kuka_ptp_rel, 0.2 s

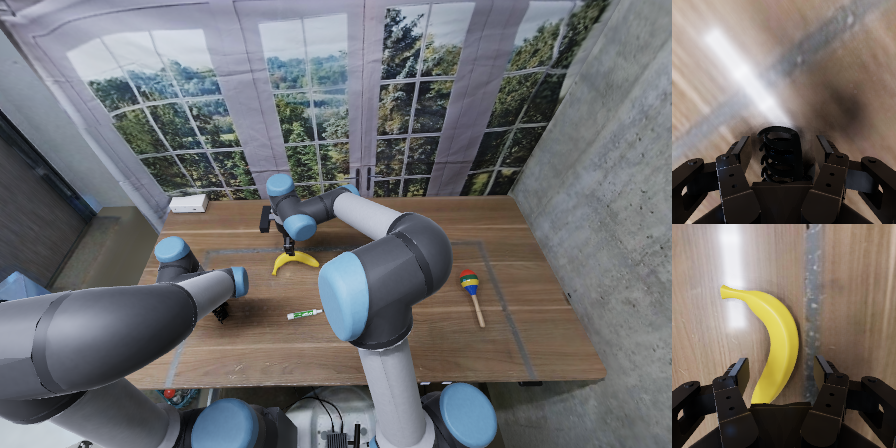R joints -156 -59 89 -120 -90 -63, 542 146 88, 0 0 -100, 100 -4 0, 58. L joints -175 -81 134 -143 -90 -45, 387 423 25, -1 0 -100, 78 -63 -1, 57. Camera -79 24 956, 63 -3 -78, -6 -100 -1

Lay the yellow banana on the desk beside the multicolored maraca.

R: PTP_REL {A1 -0.12, A2 1.64, A3 0.78, A4 -2.47, A5 0.00, A6 0.93}
R: GRIP(57.9)
L: GRIP(56.7)
